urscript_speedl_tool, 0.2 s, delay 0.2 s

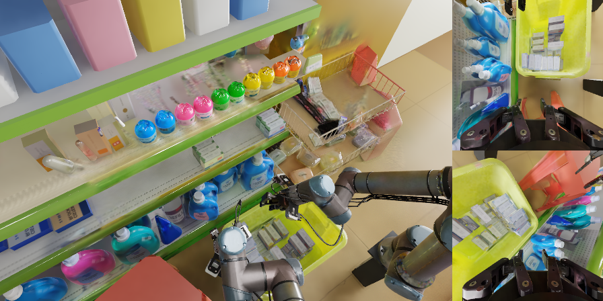R 171 1100 505, -53 84 14, -83 -54 11, 46. L -22 1070 317, -14 97 21, 52 25 -81, 46. Camera 1584, 0 81 58, 100 0 0

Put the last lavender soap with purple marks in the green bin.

speedl(in_tool([-0.106, 0.264, 0.037, -0.64, -0.51, 0.74]), a=5) # right
rq_move(120) # right
speedl(in_tool([0.000, 0.000, 0.000, 0.00, 0.00, 0.00]), a=5) # left
rq_move(121) # left
